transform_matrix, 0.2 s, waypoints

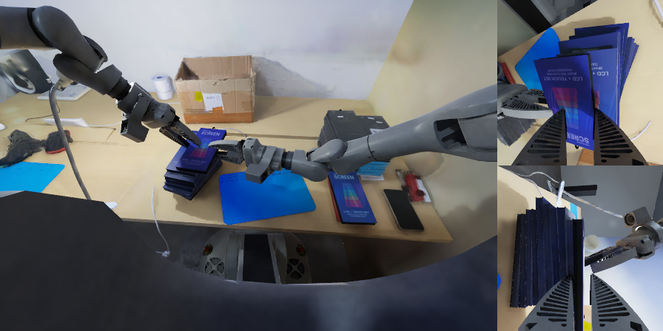R 270 147 158, 33 94 -12, 3 11 99, 29. L 283 224 174, 16 -51 -84, 34 83 -44, 50. Base. Head 0 47. Camera -234 26 623, 68 0 -74, 1 -100 0
right matrix: -0.945 0.028 0.326 0.270 0.327 0.115 0.938 0.147 -0.011 0.993 -0.118 0.158; gripper: 0.029
left matrix: -0.925 0.342 0.164 0.283 0.217 0.831 -0.512 0.224 -0.311 -0.438 -0.843 0.174; gripper: 0.050
base: 0.000 0.000 0.000
head: 0.000 0.821

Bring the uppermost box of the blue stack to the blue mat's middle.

right matrix: -0.945 0.030 0.327 0.270 0.328 0.129 0.936 0.147 -0.014 0.991 -0.132 0.158; gripper: 0.024
left matrix: -0.925 0.344 0.162 0.283 0.220 0.831 -0.511 0.224 -0.310 -0.437 -0.844 0.174; gripper: 0.051
base: -0.001 0.000 0.000
head: 0.000 0.814
